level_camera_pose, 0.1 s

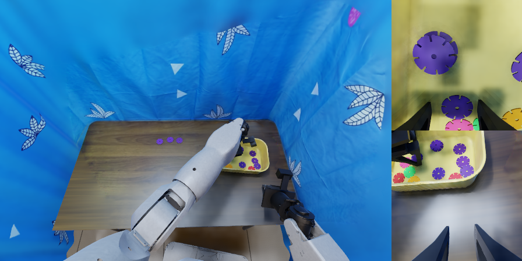R 270 728 209, -4 75 66, 99 14 -9, 27. L 162 829 404, 0 100 1, 15 1 -99, 48. Base. Head 10 58. Camera 844, 0 84 54, 100 0 0
R568682302496575566599514491027 L540707351500600501515501401048 B500500500 E500500

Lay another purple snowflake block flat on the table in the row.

R568682302496575566599514491028 L541707351501600500515500401026
